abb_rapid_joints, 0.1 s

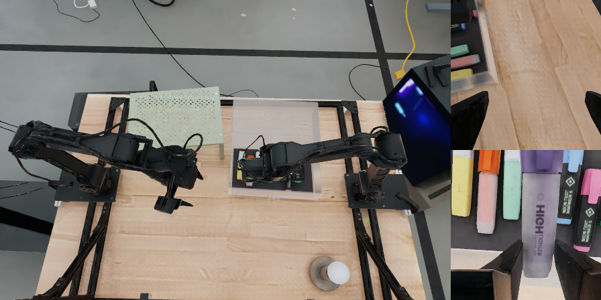R joints 2 104 81 -68 12 89, 24 -129 111, 20 -1 -98, 3 -100 2, 24. L joints -7 77 69 -44 7 8, -65 105 228, -18 -59 -79, -96 29 0, 78. Camera -292 5 1032, 40 2 -91, 3 -100 -1
T_ROB_R: MoveAbsJ [2.2,104.0,80.8,-67.5,12.0,89.4], vmax, fine, tool0;
T_ROB_R: g_MoveTo 24.0;
T_ROB_L: MoveAbsJ [-7.4,77.2,69.0,-43.8,6.6,7.7], vmax, fine, tool0;
T_ROB_L: g_MoveTo 78.3;

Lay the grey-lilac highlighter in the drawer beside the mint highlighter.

T_ROB_R: MoveAbsJ [-1.0,106.6,75.2,-59.7,5.9,91.5], vmax, fine, tool0;
T_ROB_R: g_MoveTo 0.0;
T_ROB_L: g_MoveTo 79.4;
